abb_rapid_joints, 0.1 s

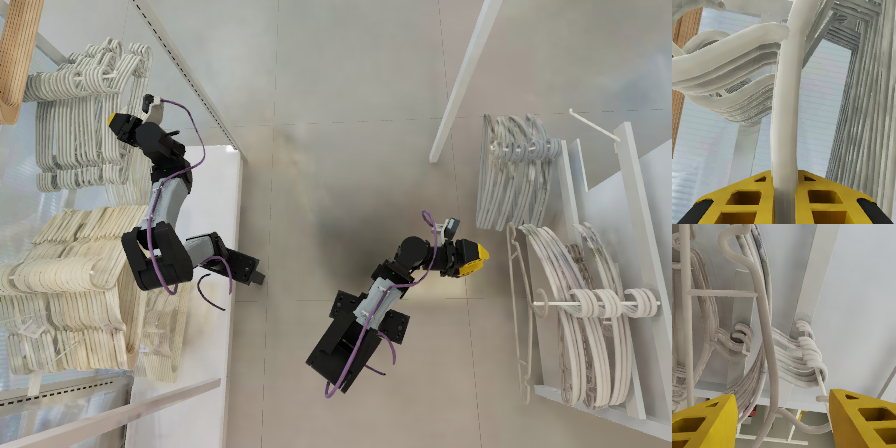R joints -15 58 8 49 56 -104, 206 -427 625, 33 -94 0, 22 8 97, 41. L joints 33 66 32 39 -48 84, 213 513 721, 15 99 6, 18 3 -98, 5. Camera -46 -226 1543, 23 15 -96, 35 -93 -6
T_ROB_R: MoveAbsJ [-15.3,57.7,8.3,49.0,55.7,-103.6], vmax, fine, tool0;
T_ROB_R: g_MoveTo 41.4;
T_ROB_L: MoveAbsJ [32.5,66.1,32.4,38.9,-48.3,84.1], vmax, fine, tool0;
T_ROB_L: g_MoveTo 4.5;

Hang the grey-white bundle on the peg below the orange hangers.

T_ROB_R: g_MoveTo 41.8;
T_ROB_L: MoveAbsJ [32.6,66.9,30.4,43.6,-47.9,83.6], vmax, fine, tool0;
T_ROB_L: g_MoveTo 0.0;
